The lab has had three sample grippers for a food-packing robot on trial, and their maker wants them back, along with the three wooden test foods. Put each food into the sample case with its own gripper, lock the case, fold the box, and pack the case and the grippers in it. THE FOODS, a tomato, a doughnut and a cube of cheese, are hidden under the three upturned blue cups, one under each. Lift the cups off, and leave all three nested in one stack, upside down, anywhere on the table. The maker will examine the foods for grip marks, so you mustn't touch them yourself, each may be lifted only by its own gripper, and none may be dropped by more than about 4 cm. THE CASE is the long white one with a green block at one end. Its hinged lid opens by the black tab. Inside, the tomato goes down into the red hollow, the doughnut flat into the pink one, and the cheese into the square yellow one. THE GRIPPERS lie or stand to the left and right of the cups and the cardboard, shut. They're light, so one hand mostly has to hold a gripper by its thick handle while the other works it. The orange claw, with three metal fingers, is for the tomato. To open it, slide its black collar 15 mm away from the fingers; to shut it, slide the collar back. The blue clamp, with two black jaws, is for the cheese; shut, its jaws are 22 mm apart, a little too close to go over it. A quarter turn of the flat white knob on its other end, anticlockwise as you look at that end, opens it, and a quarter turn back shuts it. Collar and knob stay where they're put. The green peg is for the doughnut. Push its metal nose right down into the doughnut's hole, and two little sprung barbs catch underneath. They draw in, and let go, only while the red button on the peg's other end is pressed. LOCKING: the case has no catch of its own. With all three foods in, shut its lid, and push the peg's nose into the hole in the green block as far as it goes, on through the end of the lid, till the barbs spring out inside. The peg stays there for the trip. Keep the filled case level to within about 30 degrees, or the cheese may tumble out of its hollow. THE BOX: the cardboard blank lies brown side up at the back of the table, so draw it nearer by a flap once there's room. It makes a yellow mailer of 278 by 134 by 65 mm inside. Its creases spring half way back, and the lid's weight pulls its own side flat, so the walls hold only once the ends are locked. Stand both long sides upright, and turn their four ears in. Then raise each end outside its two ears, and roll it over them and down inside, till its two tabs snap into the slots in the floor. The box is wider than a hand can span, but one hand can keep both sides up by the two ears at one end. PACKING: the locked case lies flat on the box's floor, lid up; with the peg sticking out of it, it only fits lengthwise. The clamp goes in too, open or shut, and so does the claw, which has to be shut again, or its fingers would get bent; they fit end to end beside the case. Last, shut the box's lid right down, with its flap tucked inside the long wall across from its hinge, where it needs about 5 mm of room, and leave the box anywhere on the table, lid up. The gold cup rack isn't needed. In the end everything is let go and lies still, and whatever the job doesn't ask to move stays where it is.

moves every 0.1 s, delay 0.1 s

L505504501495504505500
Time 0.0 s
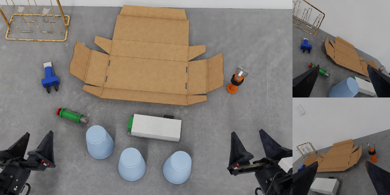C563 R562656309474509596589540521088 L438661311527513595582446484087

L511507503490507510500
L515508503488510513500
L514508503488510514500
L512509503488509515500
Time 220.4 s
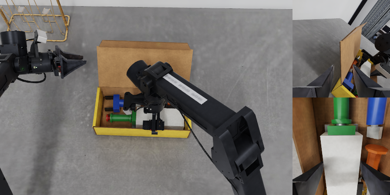C563 R509704339501600500506500600066 L457672371592526529538451421034

hold
hold
R500485500 L504502502
R500470499 L507503503
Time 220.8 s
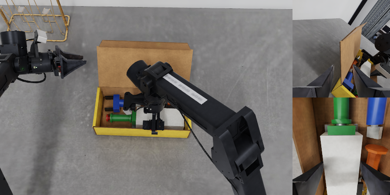C563 R509703340501600501506499600066 L457672371592526529538451422034

R501462498 L509504504
R502475497 L506502504
R499477492501504501492 L507504506
R495472489502509504492 L511505507502500502500
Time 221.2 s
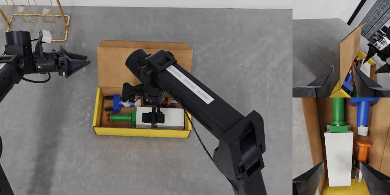C563 R509692340500600502507498600065 L460672372593525528537451421034

R494476491502508504495 L508505506
R492485491503510507490 L512504506
R490494488504514508490 L516503508
R484491488507517511486 L519506510
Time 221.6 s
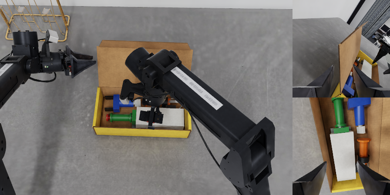C563 R507685336495600506519495598053 L465674373593525528537451421034

R481490489508517512490 L521507509
R483491490507518512486 L511505508
R484492491507518512490 L503502506
R484491492508518512485 L498498499508500503500
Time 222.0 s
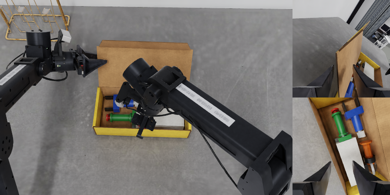C563 R502682331484597516540491591036 L472676374593525527536451420034

R484491492508518511490 L497494493516502505500
R484490493508519511486 L497491489521504506500
R486490493508519511490 L498489489523506507500
R486489493509519512487 L498491488523507507500
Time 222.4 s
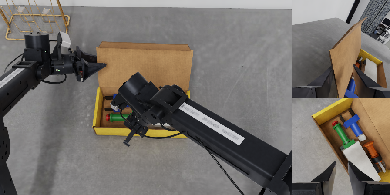C563 R497679327476593528559491580019 L471674371593525527535466413034

R486489493509519512492 L498492486521509507500
R485489493509519512494 L499492485520510507500
R486489493508519512500 L499492484520511507500
R487488493508520512500 L499492483521511507500
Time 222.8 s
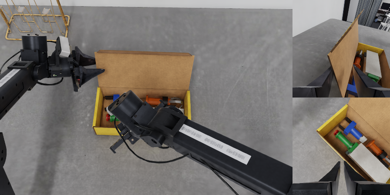C563 R492677323472587540574493567006 L471673367593527524528488405034

R488488494508520512500 L499492482521510506500
R488488493509520511496 L499493481522510506500
R488488493509519511500 L500495480521509505500
R493491497506513508500 L499498479521508505495
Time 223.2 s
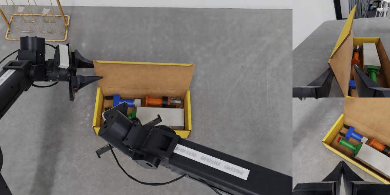C563 R486674318472578555589499546000 L471671359594530519514517402034

R499495502504507504500 L499499479522508504495
R502497504502503501500 L499501479522507504490
R502497504502502500500 L499502480523506503493
R501497503 L500503481523505503491
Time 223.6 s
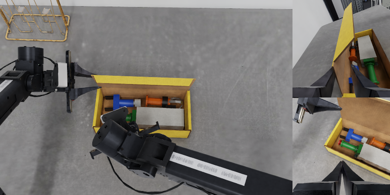C563 R485673317473576560592502539000 L471672351594530518504541409025

R501497502 L500504483524504502494
R501498502 L500505484524503501495
L499506485524502501500
L500502491516501500500
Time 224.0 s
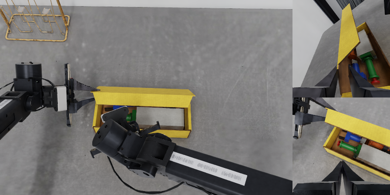C563 R485672317474575561592502538000 L470675344594527522499564423017

L500502493515501500493
L500504493515501500493
L500505492514500500500
L500501496510500499500
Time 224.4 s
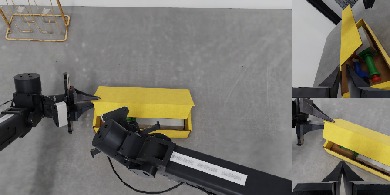C563 R485672317474575561592502538000 L470678340594523525498577436010

L500500497508500499489
L500502497508500500489
L500504495508500500500
L499504496509500500500
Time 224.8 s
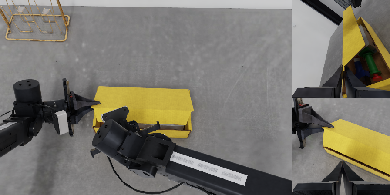C563 R485672317474575561592502538000 L470680339594520527498583445002

L499504496509500499500
L500502497507500499498
L500499499504500500498
L500497500
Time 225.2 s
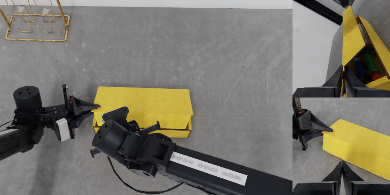C563 R485672317474575561592502538000 L470682338594517529499588452002

L500497500
L500498500
L500497500
L500497500
L500498500
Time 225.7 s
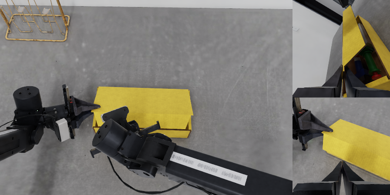C563 R485672317473575561592502538000 L470681337594518529499588452002

hold
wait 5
R495505506
R490509512
R487515516
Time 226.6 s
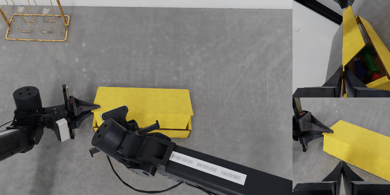C563 R484672319473574562593502538000 L470681337594518529499588452002

R487517515
R491520511 L499499500
R495524507
R498524506 L499500499
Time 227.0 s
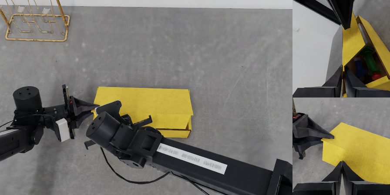C563 R481676324474574562593502537000 L470681337594518529499588452002

R499523506 L499501499502500500498
R499516504
R501517505 L499501499503500500498
R502516507 L500501499
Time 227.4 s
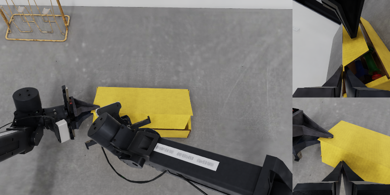C563 R480682326472573562593503538000 L470682337594517530499588453002

R502515506 L500501499
R503514506 L500502499503501499498
R503515507 L501503497504501499498
R504515508 L501502496504501499498
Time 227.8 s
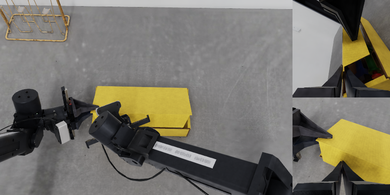C563 R479684327471574561592503539000 L469683337593516532499590456002

R505513508 L501500497
R505512508 L502501496502503499498
R506513510 L503502494503503499498
R506513509 L503502493503503499498
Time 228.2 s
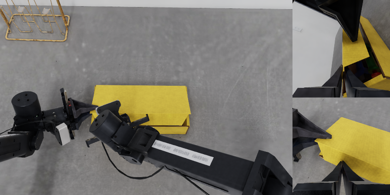C563 R479686328471574561592504540000 L469683338593515534499592460002

R506511508 L503501494502503499498
R506509507 L503500494500504499498
R506508507 L503500494500504499498
R506508507 L503500494499504499498
